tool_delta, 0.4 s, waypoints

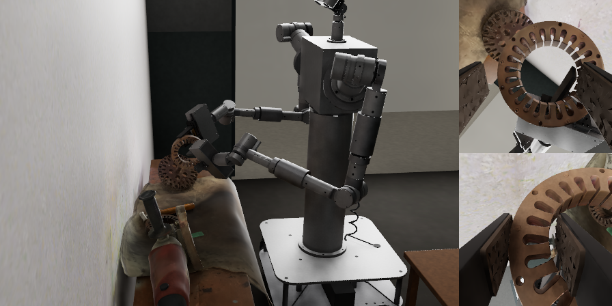R -175 628 1855, -58 25 -77, 34 94 5, 31. L -120 677 1783, -48 32 82, -63 -78 -7, 66. Camera 888, 0 34 94, 100 0 0

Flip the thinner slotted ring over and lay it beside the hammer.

R500498500501500500469 L498496503501500499499
